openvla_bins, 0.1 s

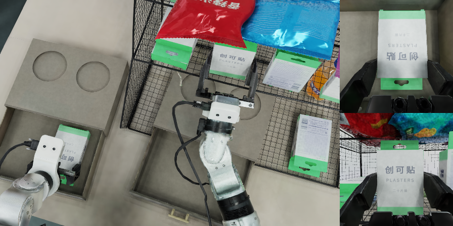R 111 -95 752, 19 -98 -11, 98 19 -5, 71. L -239 111 937, 14 -24 96, 97 23 -8, 72. Camera 934, 0 -35 -94

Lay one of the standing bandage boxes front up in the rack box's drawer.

128 128 128 128 128 128 204 128 129 128 127 128 128 255
